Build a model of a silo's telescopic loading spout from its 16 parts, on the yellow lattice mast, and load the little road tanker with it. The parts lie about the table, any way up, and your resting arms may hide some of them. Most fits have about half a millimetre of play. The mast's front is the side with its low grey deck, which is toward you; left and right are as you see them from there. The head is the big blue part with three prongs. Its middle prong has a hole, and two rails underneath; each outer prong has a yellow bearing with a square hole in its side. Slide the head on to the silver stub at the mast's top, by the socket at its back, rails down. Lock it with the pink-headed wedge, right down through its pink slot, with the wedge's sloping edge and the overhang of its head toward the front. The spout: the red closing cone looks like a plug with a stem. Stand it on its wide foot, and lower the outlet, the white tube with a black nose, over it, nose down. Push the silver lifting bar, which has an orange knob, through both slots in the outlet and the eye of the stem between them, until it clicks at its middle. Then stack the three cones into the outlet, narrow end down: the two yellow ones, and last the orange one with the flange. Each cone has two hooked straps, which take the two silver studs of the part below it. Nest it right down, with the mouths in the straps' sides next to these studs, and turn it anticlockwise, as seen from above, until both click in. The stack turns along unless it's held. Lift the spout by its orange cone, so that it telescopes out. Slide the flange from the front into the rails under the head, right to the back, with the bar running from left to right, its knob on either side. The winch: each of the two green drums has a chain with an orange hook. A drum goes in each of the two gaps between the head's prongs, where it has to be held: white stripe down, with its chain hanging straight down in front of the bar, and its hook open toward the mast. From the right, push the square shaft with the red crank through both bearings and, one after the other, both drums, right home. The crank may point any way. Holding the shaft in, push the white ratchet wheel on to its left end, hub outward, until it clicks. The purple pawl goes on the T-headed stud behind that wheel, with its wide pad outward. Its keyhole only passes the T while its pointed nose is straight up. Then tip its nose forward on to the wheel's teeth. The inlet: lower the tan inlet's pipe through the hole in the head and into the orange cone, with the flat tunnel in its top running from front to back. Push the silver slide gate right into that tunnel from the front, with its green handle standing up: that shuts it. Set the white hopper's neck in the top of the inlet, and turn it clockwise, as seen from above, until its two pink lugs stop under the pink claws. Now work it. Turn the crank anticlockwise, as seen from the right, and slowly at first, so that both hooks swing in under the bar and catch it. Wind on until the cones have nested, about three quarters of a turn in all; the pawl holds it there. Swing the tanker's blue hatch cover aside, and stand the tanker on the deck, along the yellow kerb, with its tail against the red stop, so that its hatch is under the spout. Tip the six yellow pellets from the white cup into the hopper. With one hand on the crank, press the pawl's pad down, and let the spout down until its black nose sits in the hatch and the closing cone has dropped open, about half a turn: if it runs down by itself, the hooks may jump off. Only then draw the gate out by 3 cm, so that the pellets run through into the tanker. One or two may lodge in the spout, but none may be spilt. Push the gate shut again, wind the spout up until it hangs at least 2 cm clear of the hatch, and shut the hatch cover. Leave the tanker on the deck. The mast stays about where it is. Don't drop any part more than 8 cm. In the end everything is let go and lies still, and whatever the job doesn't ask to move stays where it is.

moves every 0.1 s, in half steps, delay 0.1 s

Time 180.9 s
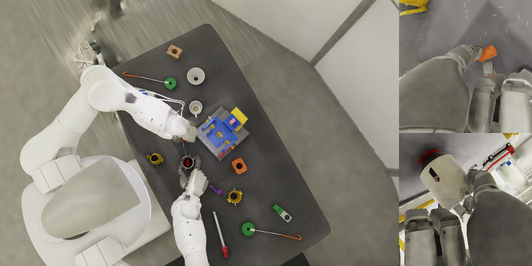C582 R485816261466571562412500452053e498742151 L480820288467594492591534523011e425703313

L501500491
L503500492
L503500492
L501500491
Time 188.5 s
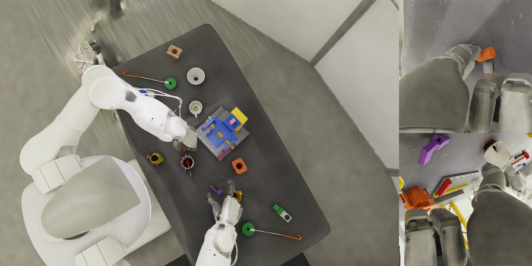C582 R521809230471581551413500450090e490729130 L482820277473592472591534523014e424708315

R524500485497500498500 L500500500489496498500
R514500490 L500500500494498498500
R514500490 L499500502494498498500
R520502484497498501500 L501500503492496497500
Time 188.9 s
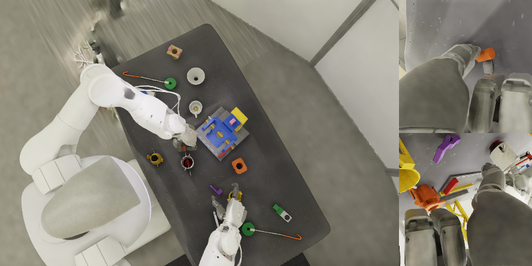C582 R525809228472583549413500450090e490728129 L482820277475591467591534523014e422709317

R523502484496498500500 L501500503491496499500
R523500486 L500498500491496499500
R523500486497500498500 L499500502489496498500
R521500485 L502500501491496496500
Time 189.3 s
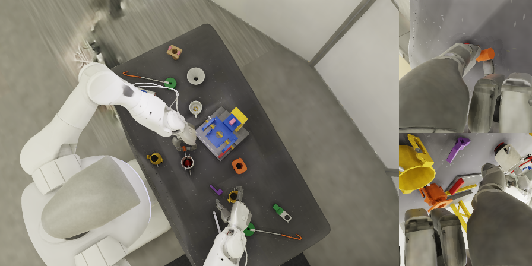C582 R530809224472584547414500450090e490728129 L482820278477589460591534523014e420711319

R520500484497500498500 L501500503492496497500
R514500490 L500500500494498498500
R513500492 L500500500496498500500
R514502490498498499500 L502498501494498498500
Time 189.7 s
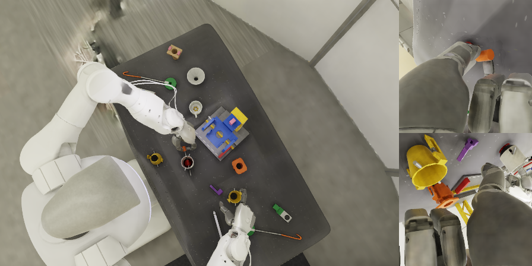C582 R534809222473585545413500450090e490728129 L482820278479587455591534523014e419712321

R514502490 L501500503494498498500
R513500492 L499500502496498500500
R512500493498500499500 L500500500496498500500
R509500494 L502500501496498500500
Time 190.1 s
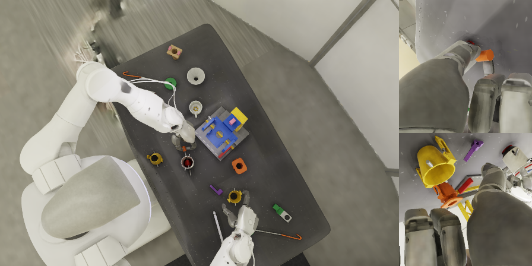C582 R537809220474586544414500449090e490728130 L482820278481585451591534523014e418713322

R509500494 L502500501496498500500
R509500494
R508500495498500499500 L500500500497498498500
R506502494
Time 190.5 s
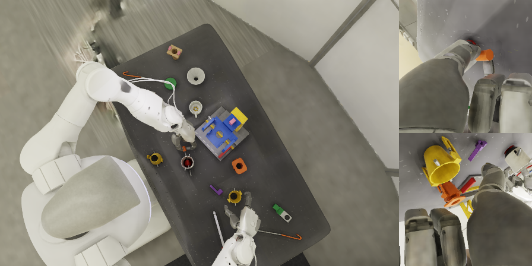C582 R539809218474586544414500449090e491728130 L482820278482584449591534523014e417714322

R508502495 L500500500497498501500
R505500496
R505500496498498499500 L499500502497500501500
R505500496 L499500502497500498500
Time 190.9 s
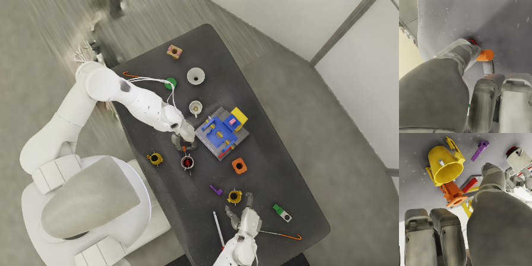C582 R540810217475587543414500449090e491728130 L482820278482583447591534523014e416715323

R505500496
R505500496 L500500500497498501500
R505500496
R505500496 L500500500497498501500
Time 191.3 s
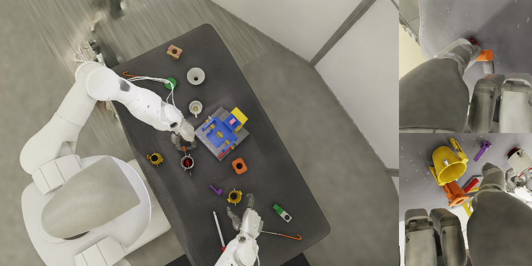C582 R541810216475587543414500449090e491728130 L482820278483582445591534523014e416715323

R505502496
R504502498498500499500 L500500500498500499500
hold
hold
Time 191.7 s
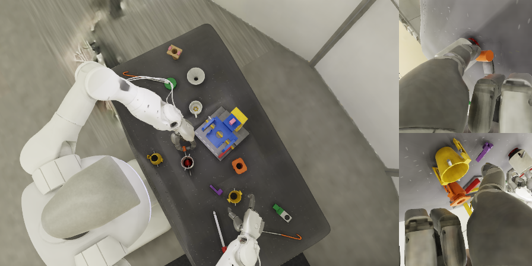C582 R542810216475587542414500449090e491728131 L482820278484581444591534523014e415716323

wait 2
R497510505
R495518508
R493520510
R496518509
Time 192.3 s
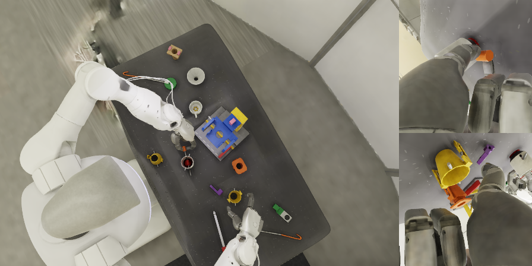C582 R542812217475587542414500449090e492728132 L482820278484581444591534523014e415716323

R496516509
R497510505
R497510505
R498512506
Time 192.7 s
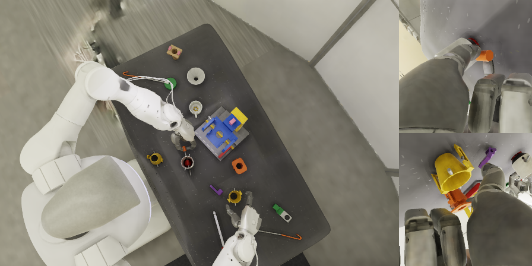C582 R541815218475587542414500449090e493730134 L482820278484581444591534523014e415716323

R497512505
R497510505
R497510505
R500508504
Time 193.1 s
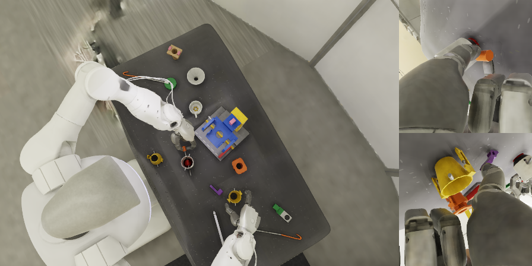C582 R540817219475587542414500449090e493730135 L482820278484581444591534523014e415716323

R500508504
R498506503
R498506503
R498508503
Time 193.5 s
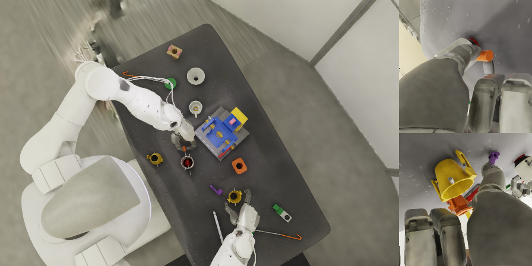C582 R540819220475587542414500449090e494731136 L482820278484581444591534523014e415716323

R498506503
R499504502
R501506503
R500508504
